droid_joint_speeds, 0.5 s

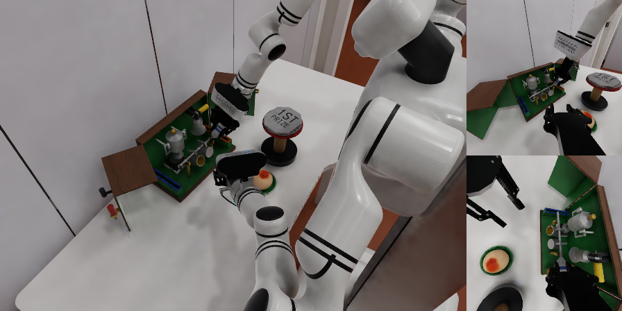R joints 113 99 -34 69 -45 9 -21, 435 -26 105, 35 16 -92, 93 -9 34, 24. L joints -4 -75 -28 -111 50 17 93, 318 107 137, 64 -57 -51, -69 -72 -6, 41. Camera 6 583 849, 34 -56 -76, -85 -53 0

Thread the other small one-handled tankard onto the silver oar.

[-0.03, 0.05, -0.02, -0.04, 0.00, -0.02, 0.01, 0.75, 0.00, 0.00, 0.00, 0.00, 0.00, 0.00, 0.00, 0.34]
